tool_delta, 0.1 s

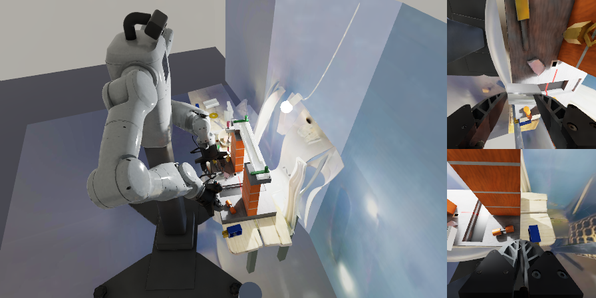R -13 931 643, 57 82 10, 18 0 -98, 0. L -35 970 854, 24 92 -31, 97 -19 17, 48. Camera 1058, 0 69 73, 100 0 0

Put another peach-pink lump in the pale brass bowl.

R500500500 L467534529500500500456
